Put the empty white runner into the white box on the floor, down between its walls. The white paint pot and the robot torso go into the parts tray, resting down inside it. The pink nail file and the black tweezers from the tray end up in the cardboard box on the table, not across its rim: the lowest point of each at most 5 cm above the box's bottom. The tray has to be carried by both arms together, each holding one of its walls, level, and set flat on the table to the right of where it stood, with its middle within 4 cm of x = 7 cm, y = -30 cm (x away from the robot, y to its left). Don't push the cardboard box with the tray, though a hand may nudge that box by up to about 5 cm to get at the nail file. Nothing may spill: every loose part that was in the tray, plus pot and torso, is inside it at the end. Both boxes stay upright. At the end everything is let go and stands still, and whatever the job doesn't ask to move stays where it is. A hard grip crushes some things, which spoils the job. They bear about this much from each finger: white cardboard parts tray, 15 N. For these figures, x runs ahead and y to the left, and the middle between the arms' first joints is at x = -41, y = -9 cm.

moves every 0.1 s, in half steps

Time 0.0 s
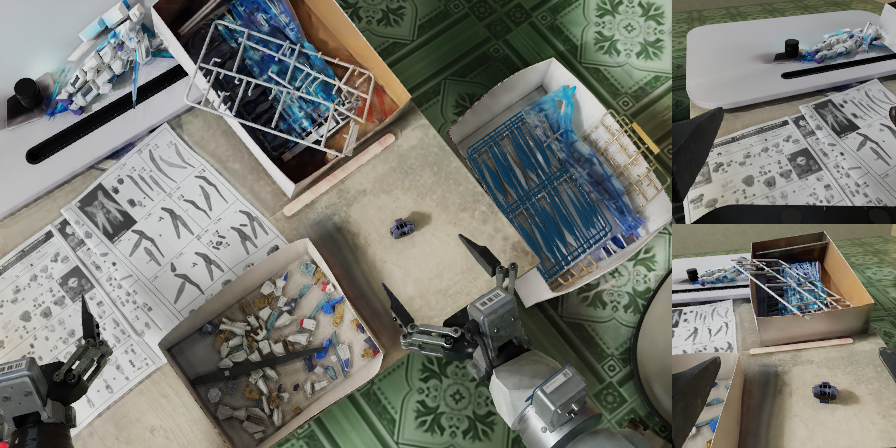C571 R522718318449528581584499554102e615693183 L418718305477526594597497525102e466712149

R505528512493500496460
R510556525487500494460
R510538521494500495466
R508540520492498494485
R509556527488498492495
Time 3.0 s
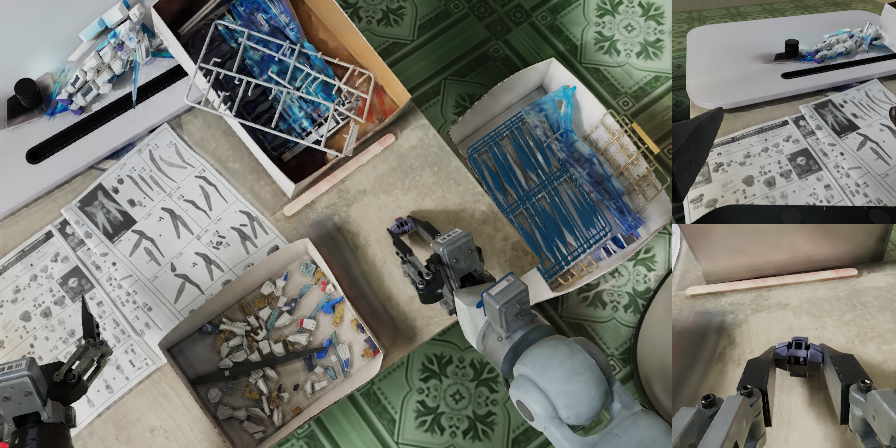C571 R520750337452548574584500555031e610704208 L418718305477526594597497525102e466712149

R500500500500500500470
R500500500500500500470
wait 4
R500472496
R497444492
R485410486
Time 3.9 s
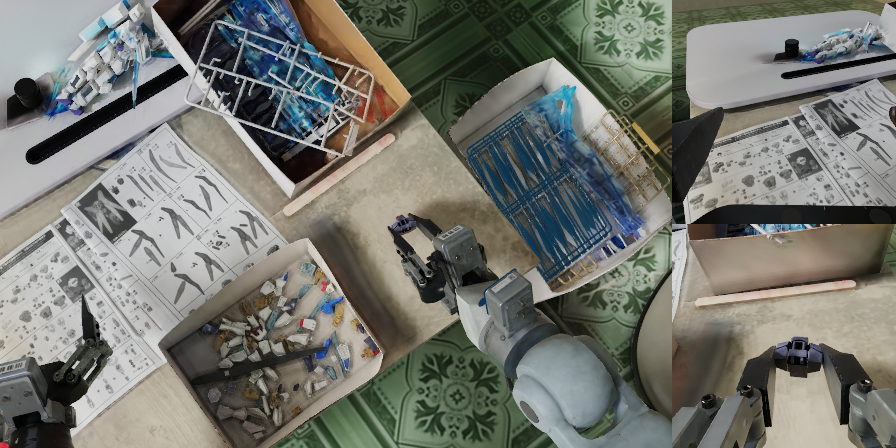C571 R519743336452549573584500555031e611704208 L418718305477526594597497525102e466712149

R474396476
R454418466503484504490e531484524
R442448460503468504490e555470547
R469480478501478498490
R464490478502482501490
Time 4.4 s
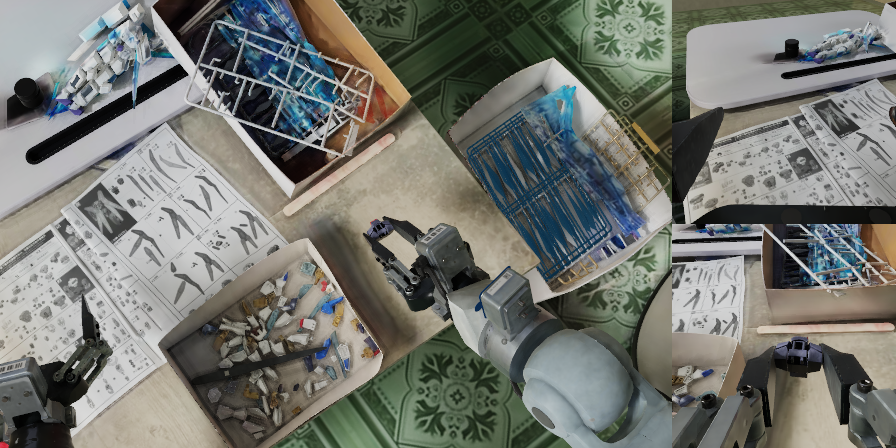C571 R510729328441547566575500567031e618700214 L418718305477526594597497525102e466712149

R445498466502474501490
R452502470501476498490e531478551
R454502471501476498490e530476557
R444504464503472499490
R449504468502476501490
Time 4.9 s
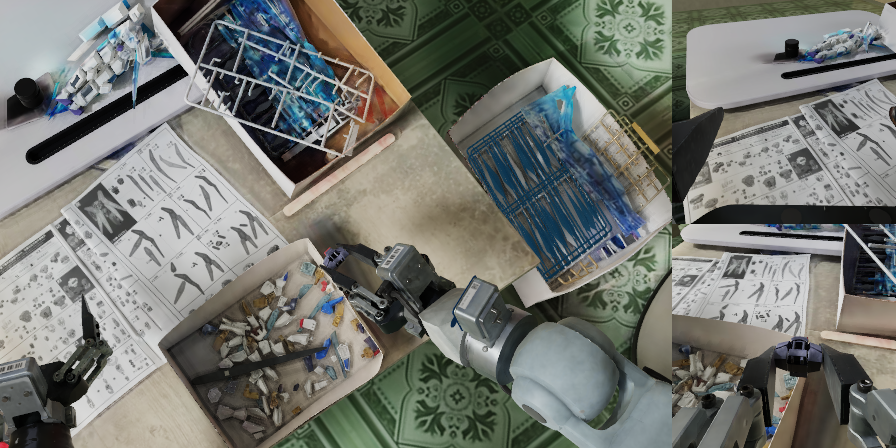C571 R496729319428547551557499582031e623696224 L418718305477526594597497525102e466712149

R451504469500476500490
R444504464500472500490e503490557
R452504472503476499490e503488553
R452506470503474499490
R443504463502470501490
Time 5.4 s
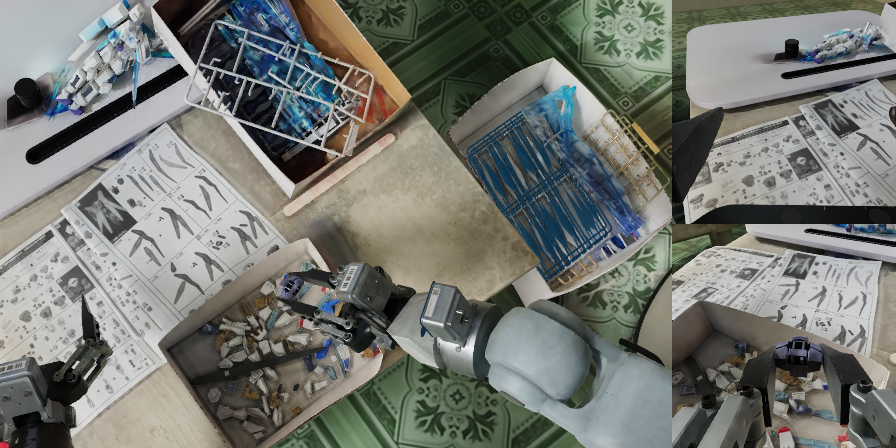C571 R483730310418546533536498593031e623695236 L418718305477526594597497525102e466712149

R453504472502476501490
R453504472501476498490
R444504464501472498490
R450500471502478501490
R450512471502474501490
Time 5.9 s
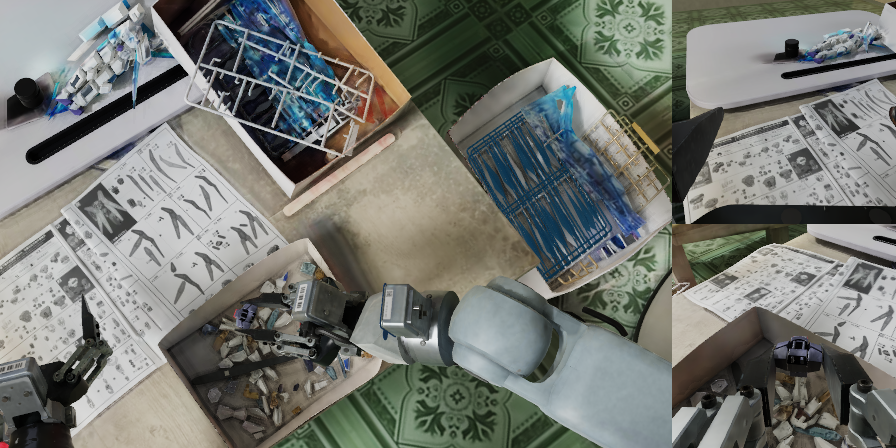C571 R470731301412546514514497599031e617696246 L418718305477526594597497525102e466712149

R443520467502468501490e461502561
R460516482500478500490e471500546
R470530492501490498490
R469542491
R468544484500496500490
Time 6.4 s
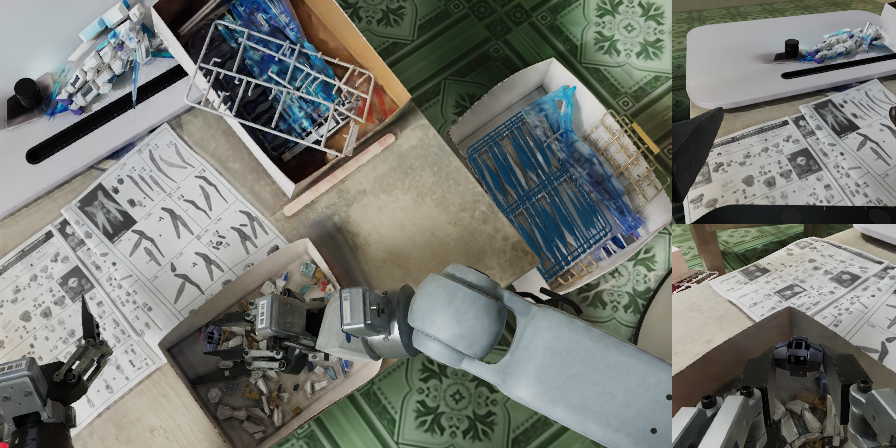C571 R461738296411546502501496600031e609698253 L418718305477526594597497525102e466712149

R476534490
R484520496
R487518498
R490518502
R491520500
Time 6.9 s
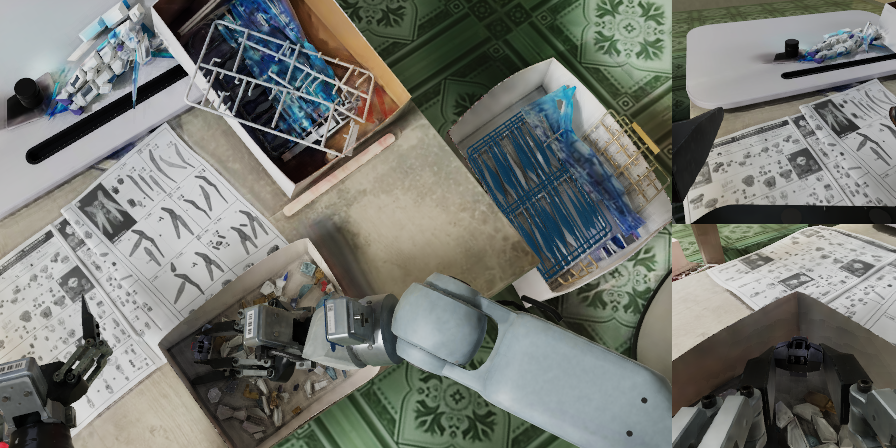C571 R458744295411546502500496600031e606700253 L418718305477526594597497525102e466712149

R493516501
R493514501
R493512501
R491512500
R493510501
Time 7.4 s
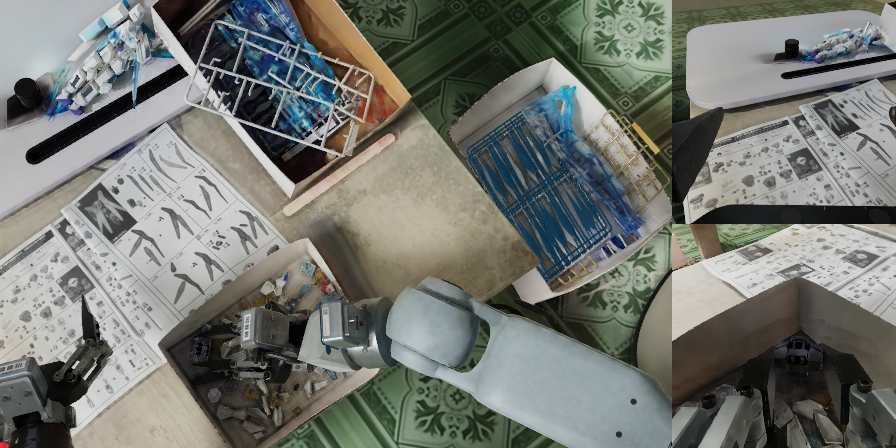C571 R457748295411546502500496600031e604701253 L418718305477526594597497525102e466712149

R495506502
hold
R496498500
R496498498
R496498498
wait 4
R500498500499500502514
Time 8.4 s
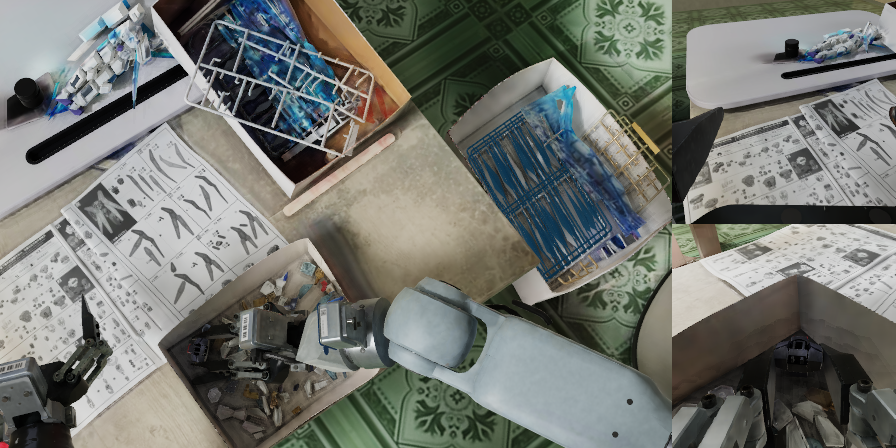C571 R456748295411546502500496600031e603701253 L418718305477526594597497525102e466712149

R500500500499500502513
R502502501498500499511
hold
hold
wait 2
R509474500
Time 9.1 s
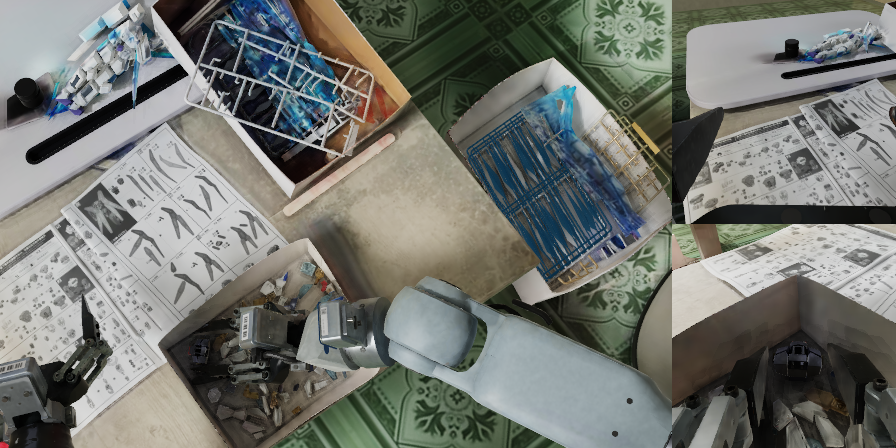C571 R456747295411546501500497600042e604701253 L418718305477526594597497525102e466712149

R518448500
R530420508
R538408510
R541426529504504502500
R539450544506508505500
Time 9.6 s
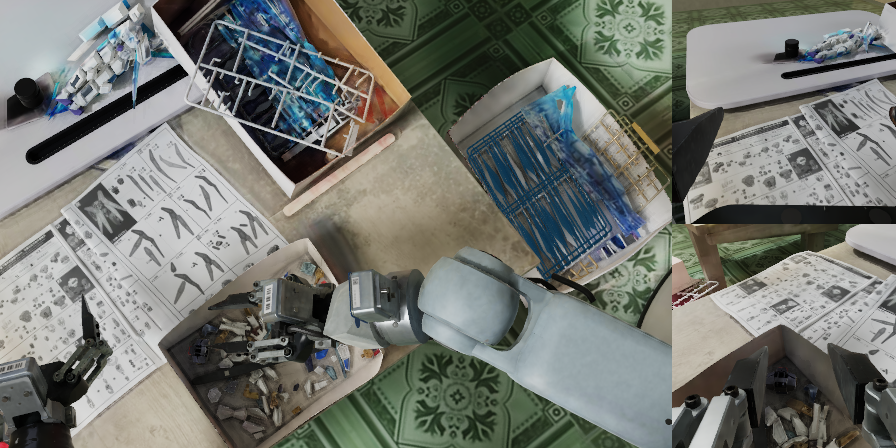C571 R464729300411545503502496600042e612695255 L418718305477526594597497525102e466712149

R540470549504510504500
R540480555504512504500
R539486562504512504500
R541494562504512504500
R528500538502508501500
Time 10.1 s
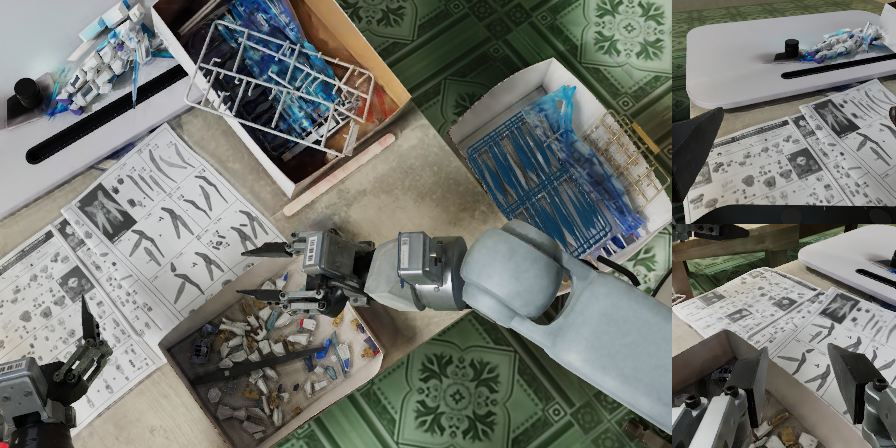C571 R473724314409540513511492599042e617692253 L418718305477526594597497525102e466712149

R528500538502508501500
R533494550503510504500
R543494566504514504500
R543496566504514504500
R541496565503512504500
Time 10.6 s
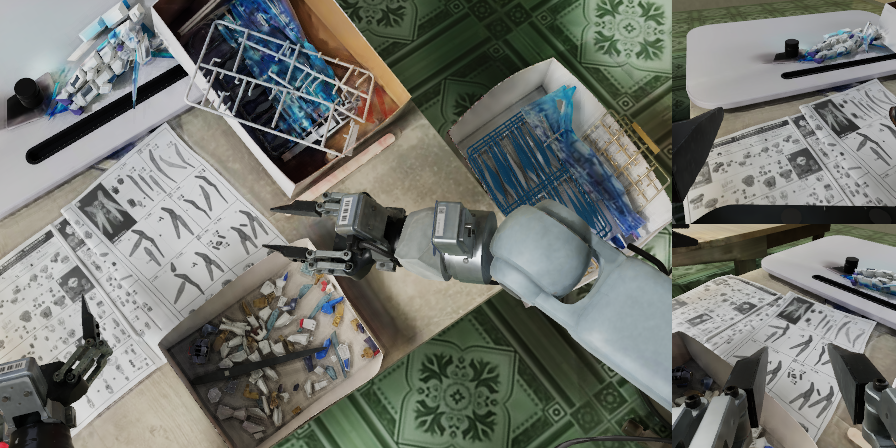C571 R481721327409535523521490597042e620691252 L418718305477526594597497525102e466712149

R543494566503512504500
R527498540502508501500
R527498540504508502500
R532496552503510504500
R543494566503514504500
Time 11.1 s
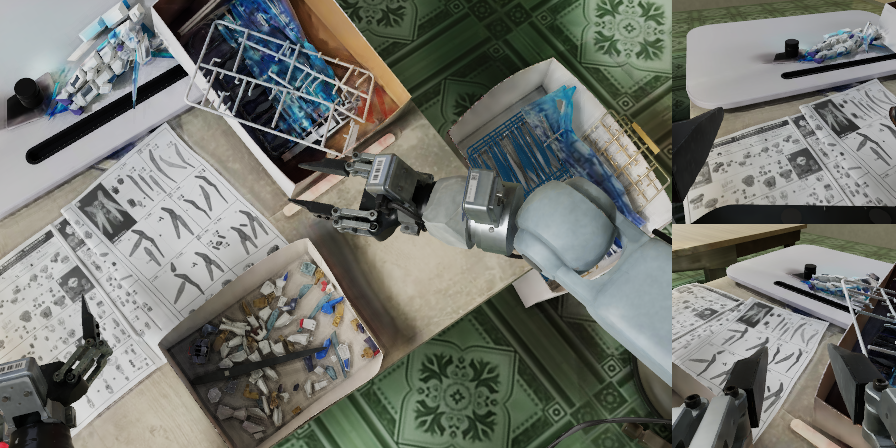C571 R489719340410531531529488595042e621690252 L418718305477526594597497525102e466712149

R529498541502508501500
R527496540504508502500
R532492552504510504500
R541490567504512504500
R536494571504514504500
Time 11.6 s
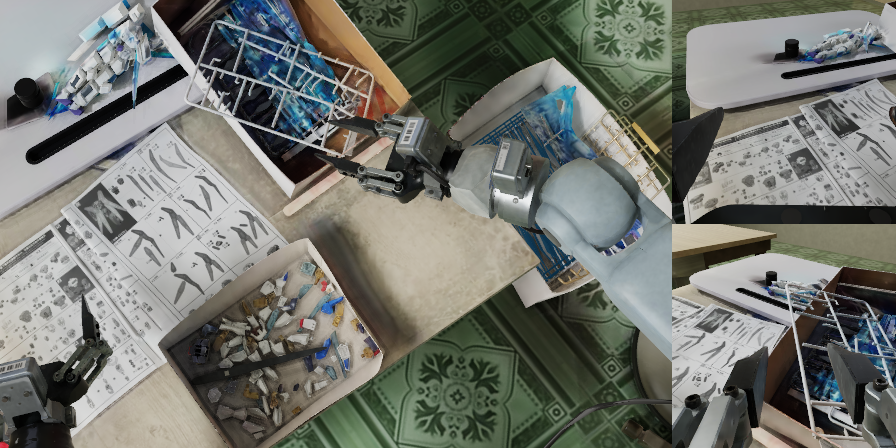C571 R496717353412527540537486592042e620690254 L418718305477526594597497525102e466712149

R529496572506516505500
R524500570505516507500e471520504
R503512562504502493500e465508534
R483524556502490479500
R486510538501492485500
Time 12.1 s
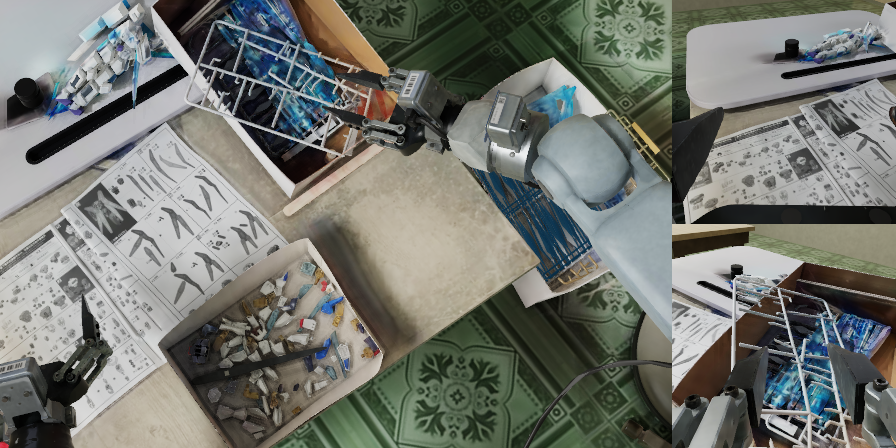C571 R498718368415530543539480590042e613691261 L418718305477526594597497525102e466712149

R480514522500492487500
R471528513499490484500
R470518516501492485500
R478518514500492487500
R487512509499494493500
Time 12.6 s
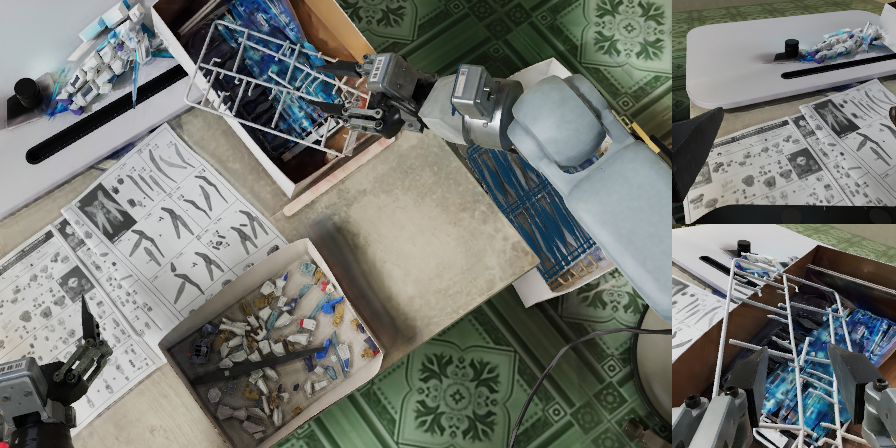C571 R492722372416539537529476593042e607688270 L418718305477526594597497525102e466712149

R489510508500498496500
R488514505501498494500
R485512504499496493500
R487510503499496493500
R488510505501496494500
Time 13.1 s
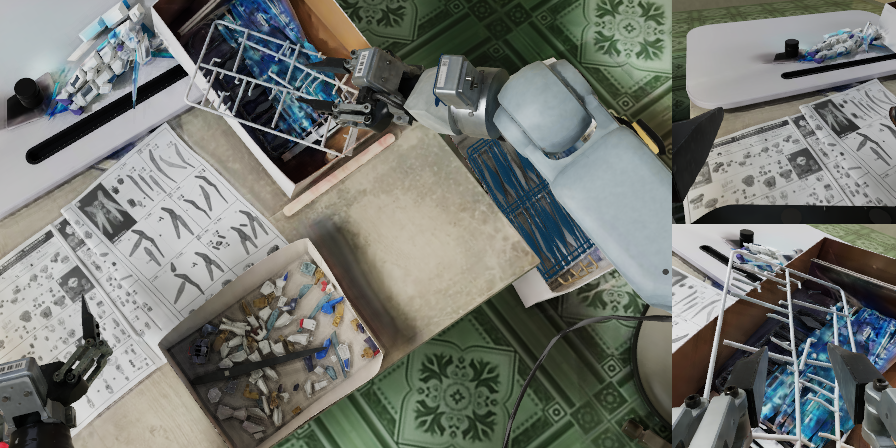C571 R489724373417543534526475593042e604687273 L418718305477526594597497525102e466712149

R487512503500496496500
R492508503
R497504501
hold
hold
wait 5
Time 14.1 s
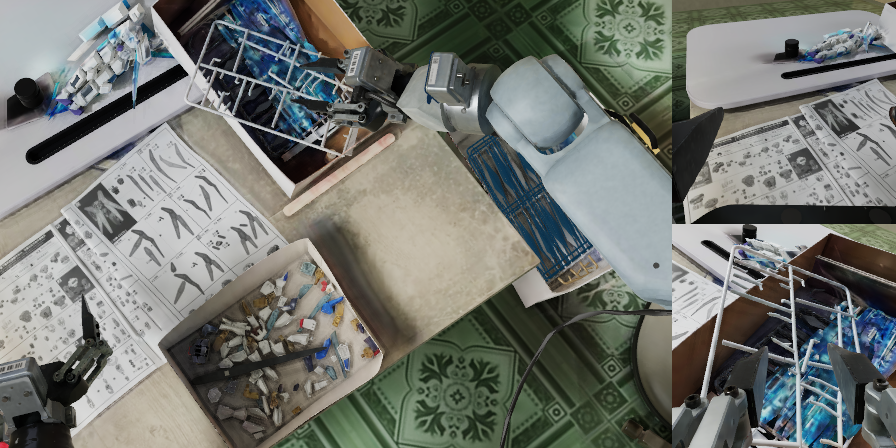C571 R487725374417545533524475594042e602687275 L418718305477526594597497525102e466712149

R486512506501500498482
R472520511501500498482
R467524513500500500487
R472522515
R479520514
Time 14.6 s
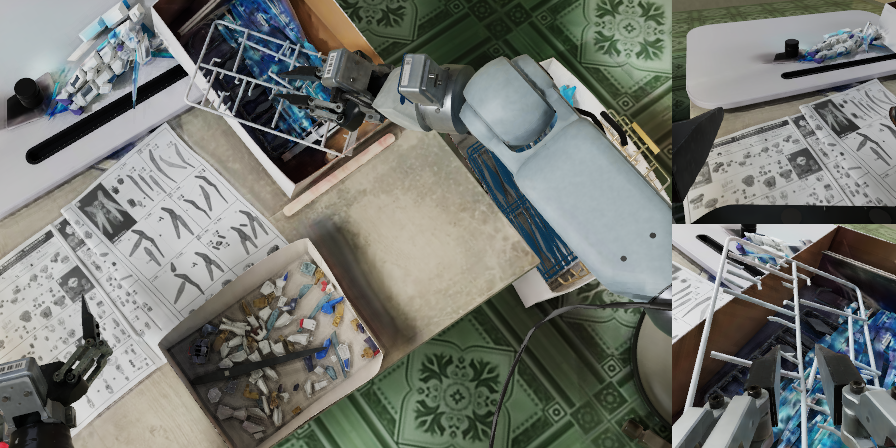C571 R481730376417545533523474594025e596688277 L418718305477526594597497525102e466712149

R483514512
R491510509
R492508507
R490508506
R488508505
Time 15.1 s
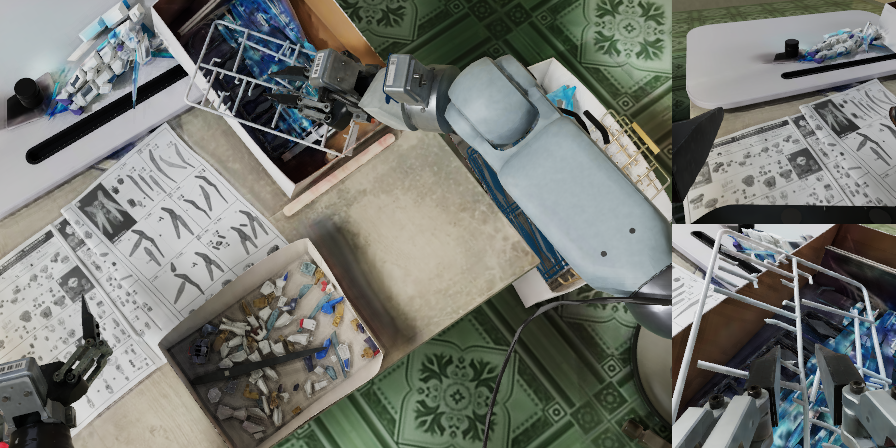C571 R477732377417545533523474594025e592689278 L418718305477526594597497525102e466712149

R490508506
R491508509
R493506505
R498502504
hold
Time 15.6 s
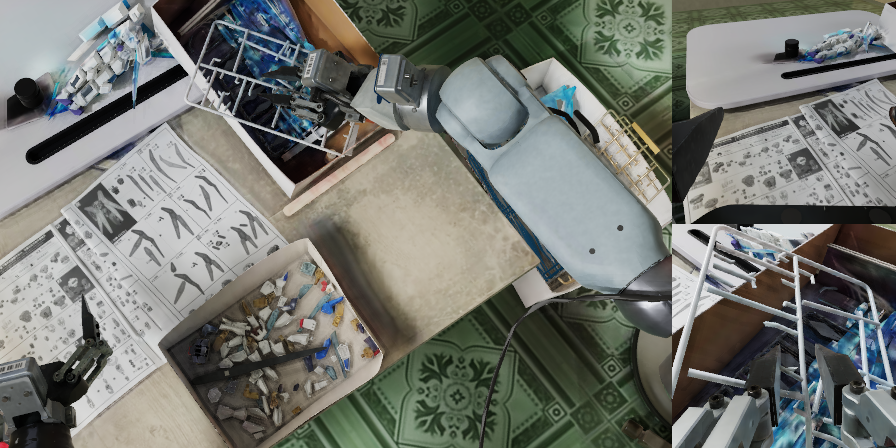C571 R476734378417545533523474594025e589689279 L418718305477526594597497525102e466712149

hold
hold
R501498503500502500475
R501498503500502500475
R500498500500500500485
hold
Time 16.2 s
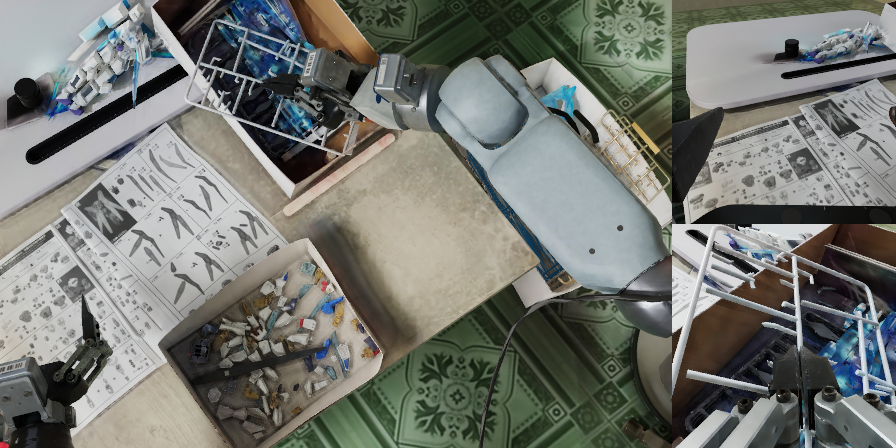C571 R476734378417545534524474594004e590689279 L418718305477526594597497525102e466712149

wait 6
R504472500496506503497
R507444499493512505497
R513410500490520511497
R519394498488524512497
R538416499492524512497
